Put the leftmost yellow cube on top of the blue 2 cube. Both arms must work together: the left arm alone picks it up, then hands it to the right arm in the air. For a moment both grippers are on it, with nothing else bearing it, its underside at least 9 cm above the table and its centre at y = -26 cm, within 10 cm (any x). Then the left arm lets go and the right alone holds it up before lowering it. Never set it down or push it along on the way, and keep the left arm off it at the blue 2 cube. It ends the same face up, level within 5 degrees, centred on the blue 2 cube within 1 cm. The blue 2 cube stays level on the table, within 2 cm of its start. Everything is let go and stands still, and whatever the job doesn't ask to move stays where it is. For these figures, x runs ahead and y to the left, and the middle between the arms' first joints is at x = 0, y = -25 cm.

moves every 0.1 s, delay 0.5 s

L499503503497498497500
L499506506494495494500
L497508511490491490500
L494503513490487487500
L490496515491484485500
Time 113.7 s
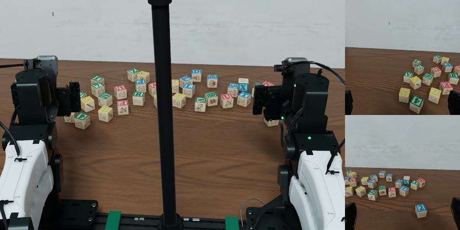C533 R563618463491504600600497509094 L436623470489509599599505511094

L489490516493482484500
L489489517494482483494
L491490519494482483494
L492492519493482482495
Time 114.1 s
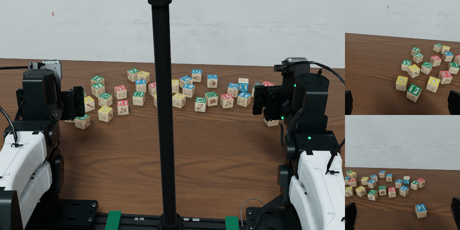C533 R563618463491504600600497509094 L437629472488520597599502512094

L494494520493483482500
L495493521494483482500
L495494522494483483500
L496494523494483483500
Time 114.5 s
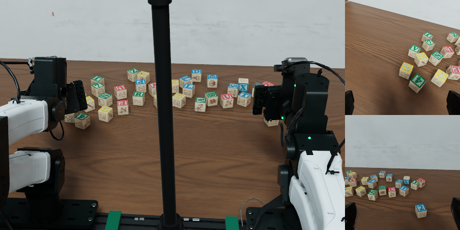C533 R563618463491504600600497509094 L435635476479540589596493526091

L495494524494482483500
L495495525493483483494
L496497525493483482494
L497498526494484482495
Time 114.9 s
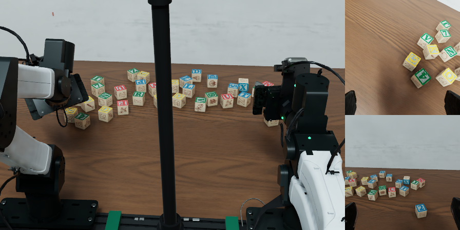C533 R563618463491504600600497509094 L434639480473559576589485543087

L498499526493484482500
L499500526493484482500
L499500527493484482500
L499501527492484483500
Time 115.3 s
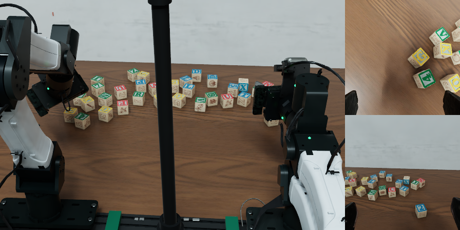C533 R563618463491504600600497509094 L432644485472577558576481562083

L499502527492485483500
L499503528492485483494
L499504527492485483494
L500505527492484483495
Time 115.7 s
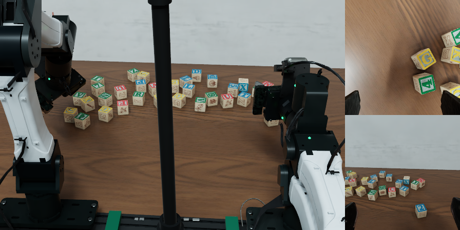C533 R563618463491504600600497509094 L431647489477589540561481577080

L500505527491484483500
L500501522496488488500
L500501522497489489500
L500501518495490490500
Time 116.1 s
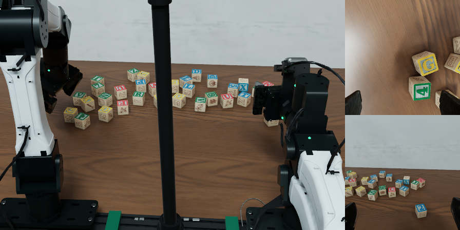C533 R563618463491504600600497509094 L431651494487597522546486588076

L498503521495490490500
L498502516498493493500
L498501515499493493500
L498499515498493493500
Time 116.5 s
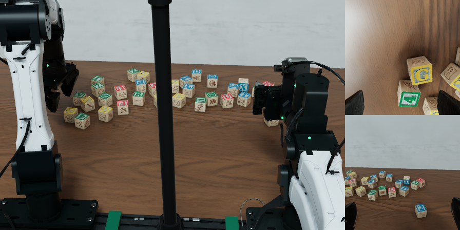C533 R563618463491504600600497509094 L430654499499600509532492594073

L497501516497492493500
L498504515496492493500
L498503514497493493500
L498501513499495495500
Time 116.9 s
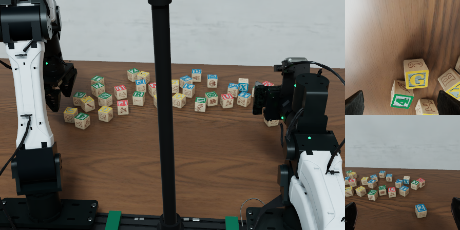C533 R563618463491504600600497509094 L430656502506600502525497597073

L498499511501496497500
L498497509502497498500
L498498508502498499500
L497498508
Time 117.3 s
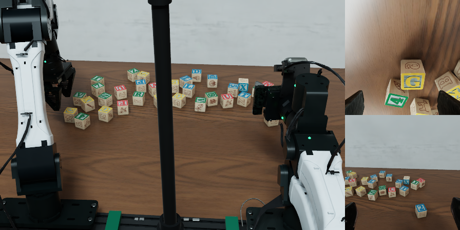C533 R563618463491504600600497509094 L430657504513599497519501598073

L497498508
L497499506
L498500503
L499501502
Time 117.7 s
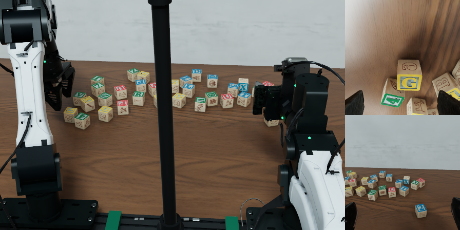C533 R563618463491504600600497509094 L430658505516599495516502599073

hold
hold
hold
hold
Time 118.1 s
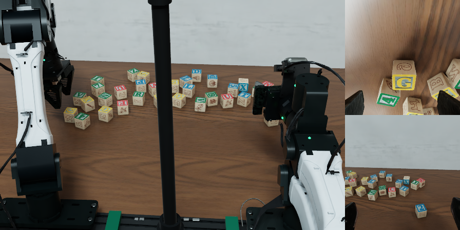C533 R563618463491504600600497509094 L430657507517599497515501599073

L503509500500501500500
L505516501500502500500
L507521499499503500500
L508519494497503500500
L507519491496503499500
L507518492497503500500
L508519492497503500500
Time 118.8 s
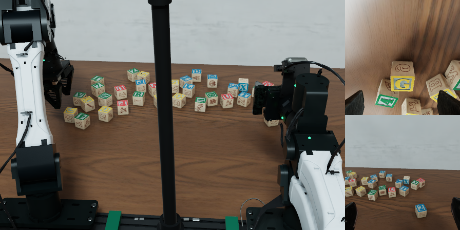C533 R563618463491504600600497509094 L429658508517599497515500599073

L508518491497503500500
L509518491497503500500
L508517491497502500500
L508517491497502500500
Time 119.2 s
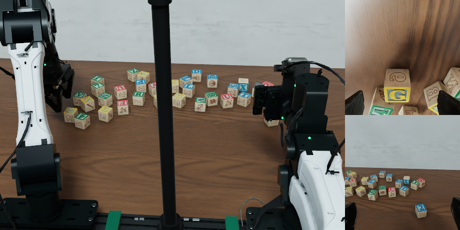C533 R563618463491504600600497509094 L429661509517599498515500599073

L508515491497502500500
L508512490497502500500
L508509491497502500500
L507508491497502500500
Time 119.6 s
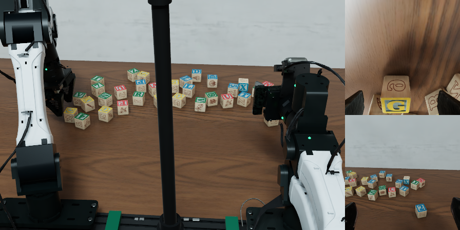C533 R563618463491504600600497509094 L430665509517599498515499599073

L507508492498502500500
L507508492498502500500
L505505493
L502502497
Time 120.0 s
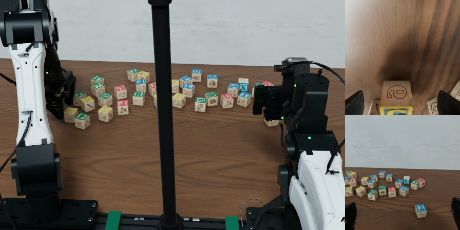C533 R563618463491504600600497509094 L430667509517599498515500599073

hold
hold
hold
hold
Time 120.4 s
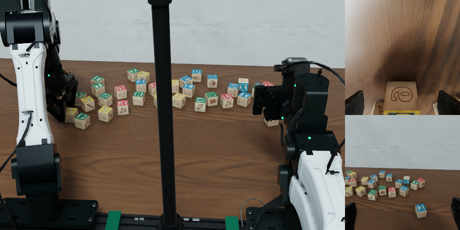C533 R563618463491504600600497509094 L431669507517598496517501599073

hold
hold
L500498500500500500460
L500498500500500500460
